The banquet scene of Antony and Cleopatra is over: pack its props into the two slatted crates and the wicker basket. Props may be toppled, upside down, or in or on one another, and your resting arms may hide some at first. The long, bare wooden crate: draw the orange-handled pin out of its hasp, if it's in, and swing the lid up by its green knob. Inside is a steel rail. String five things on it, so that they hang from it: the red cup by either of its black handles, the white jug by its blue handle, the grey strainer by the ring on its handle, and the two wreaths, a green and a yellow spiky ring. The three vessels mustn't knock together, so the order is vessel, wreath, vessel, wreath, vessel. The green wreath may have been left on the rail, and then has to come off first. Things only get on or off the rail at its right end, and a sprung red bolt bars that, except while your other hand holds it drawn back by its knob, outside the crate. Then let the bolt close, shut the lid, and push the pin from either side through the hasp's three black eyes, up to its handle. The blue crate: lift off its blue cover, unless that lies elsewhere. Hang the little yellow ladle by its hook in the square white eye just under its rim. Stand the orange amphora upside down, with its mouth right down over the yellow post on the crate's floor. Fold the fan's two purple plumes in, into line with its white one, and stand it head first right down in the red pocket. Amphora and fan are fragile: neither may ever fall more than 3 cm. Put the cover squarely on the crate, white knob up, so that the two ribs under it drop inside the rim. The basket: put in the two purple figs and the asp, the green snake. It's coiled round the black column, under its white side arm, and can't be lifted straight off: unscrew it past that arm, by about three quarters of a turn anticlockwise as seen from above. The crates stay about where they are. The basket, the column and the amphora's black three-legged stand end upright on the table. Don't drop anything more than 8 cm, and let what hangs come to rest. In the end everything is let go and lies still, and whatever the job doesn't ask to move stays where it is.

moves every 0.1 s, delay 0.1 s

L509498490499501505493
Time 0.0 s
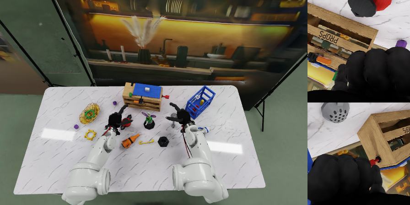C560 R533794396409532525471492405093e578757272 L457798394579554529465501594100e405759269

L518496480498503510493
L533491465496505517481
L540487455495506522483
L546477451497506522469
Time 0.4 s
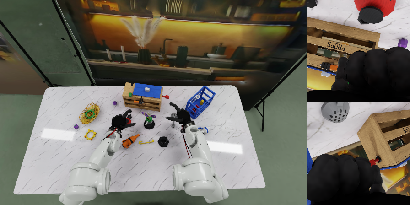C560 R533794396409532525471492405093e578757272 L466796382563574522469498595075e403758267

L544472451498506522476
L543489454496506523472
L540508458495507523481
L538530462492507523486
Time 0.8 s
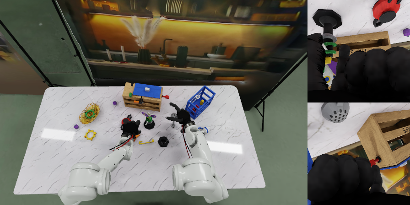C560 R533794396409532525471492405093e578757272 L481793365533593514477494597028e404758270

L534543467491506523495
L527540474492505519500
L521532479494504514500
L511517490497502507500
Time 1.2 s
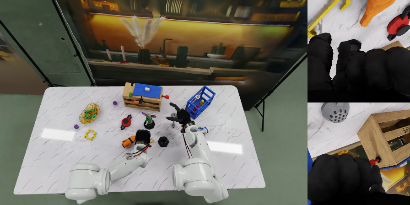C560 R533794396409532525471492405093e578757272 L491808354507600503484499599023e414762275

L505506496
hold
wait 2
L502511501
L504522501501501501500
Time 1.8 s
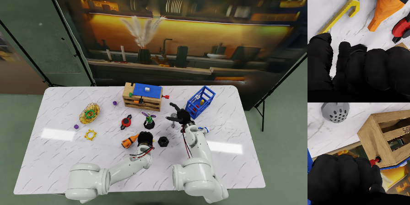C560 R533794396409532525471492405093e578757272 L493810354505600502485499599023e417763275

L502525500
L501523499
L500514499499499500487
L500507499499499500487
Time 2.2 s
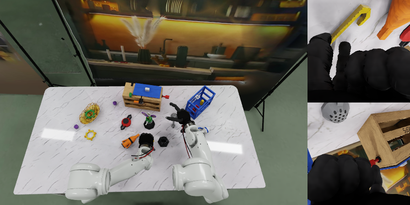C560 R533794396409532525471492405093e578757272 L493819354504600502485499599015e418763275

L500502499500500500495
L499502500
L499501500500500500493
L499501499500500500493
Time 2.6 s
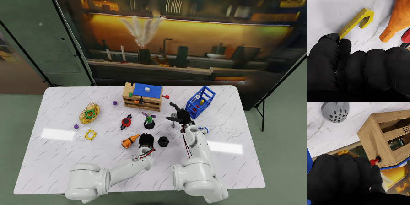C560 R533794396409532525471492405093e578757272 L493819354504600502485499599003e419764275

hold
hold
hold
L499492499
L500483500
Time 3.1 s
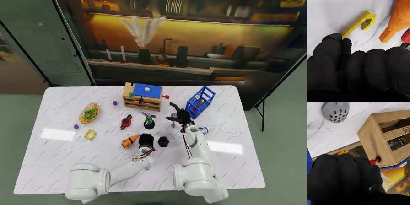C560 R533794396409532525471492405093e578757272 L493818354504600502485499599003e418763275

L501477501
L501476501
L500485502
L501494502
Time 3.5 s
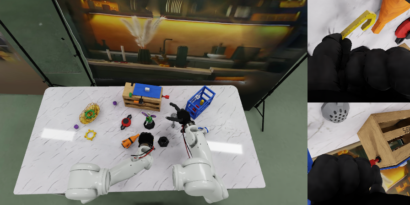C560 R533794396409532525471492405093e578757272 L493811353505600502485499599003e417763275

hold
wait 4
L501486504498503489500
L503474507497506479500
R495489495499499506500 L498465513499506476500
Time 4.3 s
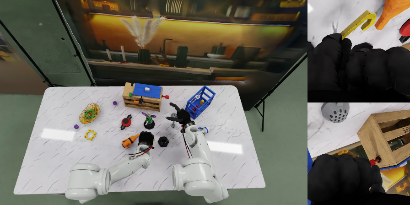C560 R533794396409532525471492405093e578757272 L495806354520598498490504599003e412762275

R490478490498499512500 L498466512498507476500
R488471486496498518486 L497467512497507476500
R486469483494497523486 L497468512498506476500
R489474485492498524486 L497468512498506476500
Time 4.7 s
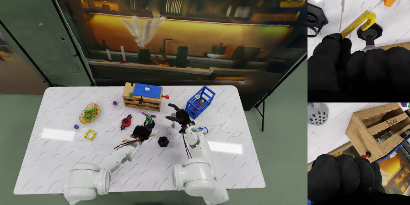C560 R528785391403513522476481405082e577757269 L496794357550586490503509600003e402758273

R491480487491498524492 L497470512497506477500
R493485489490498525489 L497470513497506477500
R493487490490498524493 L498471512497506477500
R494490491489498524491 L498472512497506476500
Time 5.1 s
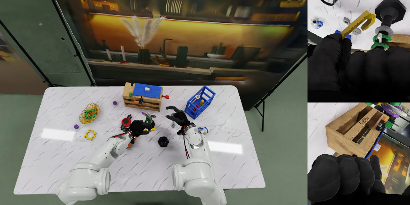C560 R523775386405476518493459409063e574758265 L497779361578559479519510598003e398756272

R495491491489498524494 L499472512497506476500
R495493491489498523492 L499472513497506476500
R494493491489498523494 L501471513496507476500
R493493490488498524491 L501471513496507476500
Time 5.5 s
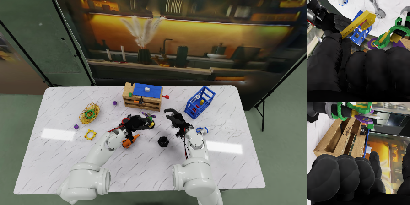C560 R521771382415451521510447416052e570759264 L497768364590530468531506595003e400756275

R493493490488498524494 L502471513497506476500
R493494490488498524491 L502472512497506476500
R493494490488498524493 L503472511496507476500
R492496490488498524491 L504472510496508476500
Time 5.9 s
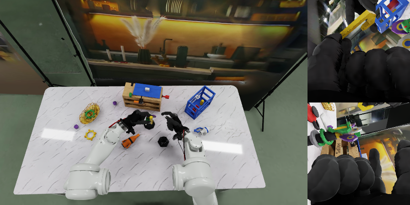C560 R518767378439427530536440428037e563760260 L498754369590491457543496590002e407759283

R492496490487498524494 L505472510496508476500
R491496490487498523495 L506472510496507476500
R489495489487498523500 L506471510496507476500
R488495488487498524500 L505484506498505486500
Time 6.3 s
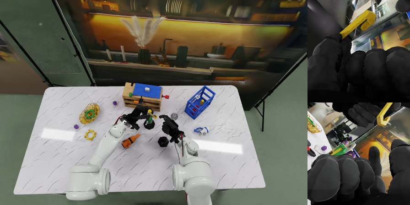C560 R515765374465417545558444441028e556760256 L499741373575458450548483586002e414761290

R488495488488498524500 L504496502500502497500
R490496490490498521500
R492496491491498517500
R495498495495499509500 Le505502497
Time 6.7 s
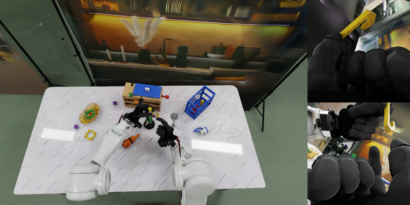C560 R512763370489419557575455451028e549760251 L500740373573456448549482585002e417761293

R497499498499500503500 Le505502497
hold
hold
hold
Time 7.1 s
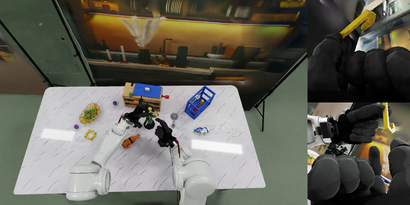C560 R511763370491419558576456451028e548759250 L500740373573456448549482585002e418761292

hold
hold
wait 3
R498489507500501499500
R495478514501502499500
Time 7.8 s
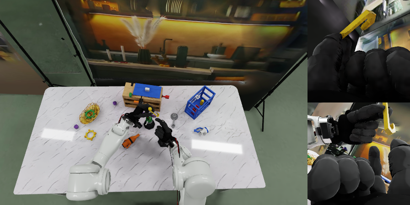C560 R511762371491420559575456451028e547760250 L500740373573456448549482585002e418761292

R495473515
R496477513
R498487508
R500494503
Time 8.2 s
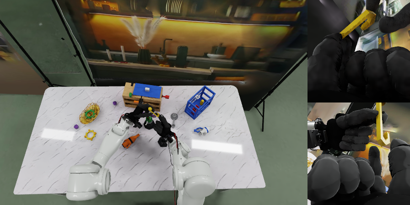C560 R509754375491419558575456450028e545760252 L500740373573456448549482585002e418761292

R500500500500500499473
R500500500500500499473
hold
hold
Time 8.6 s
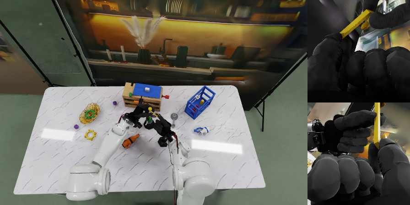C560 R509754376491419557574456449006e545760253 L500740373573456448549482585002e418761292

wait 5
L500501500500500500523
L500501500500500500523
L501500500500500500514
hold
hold
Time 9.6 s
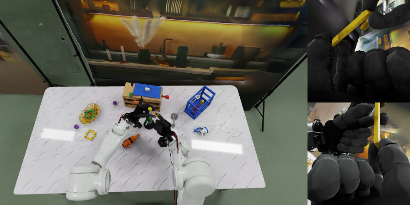C560 R509754376491419557574456450006e545760253 L500740373573456448549482585019e418761293

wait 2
L491505507
L482511513
L477515518
L476516519
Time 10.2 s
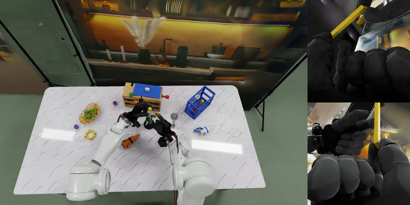C560 R509754376491419557574456450006e546761253 L496743376573455448550482585019e418761295

R511501505502498493496 L485510512
R521501511504496486496 L495504505e506502499
R533499518506495478496 Le509504495
R537498520507494474496 L498499501
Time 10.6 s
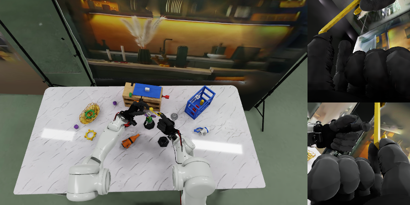C560 R514755378477419554570448451006e553761257 L491746380573457448550482585019e417760298

R541497522508493473496
R540498522508493474496
R539498522508494473496
R537497523507494473496 Le508503496
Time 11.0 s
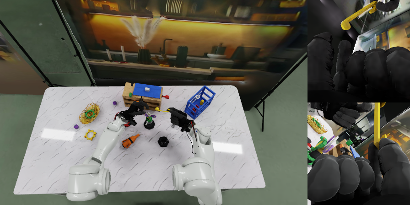C560 R530755387439431540549428450006e576757271 L491746380573456448549482585019e419760297

R535495523507494473497 Le510503496
R532494523507494473497
R528493523507495473497
R526493524507495473497
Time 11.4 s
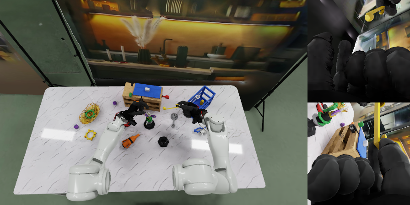C560 R544754396414457528523419446006e591747284 L491746380573456448549482585019e421761296

R523492524506496473497
R522491524506497473497 Le510503496
R521491522507497473497 Le510503496
R521492521507498473497
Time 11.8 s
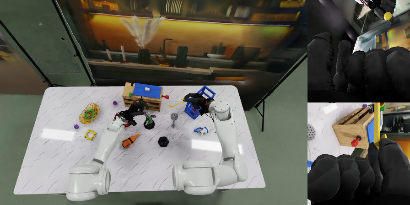C560 R553752405403492521493422438006e600736294 L491746380573456448549482585019e422761295

R522493519507499472497
R523494518507501473497
R523495516507502473497
R523497515507502473497
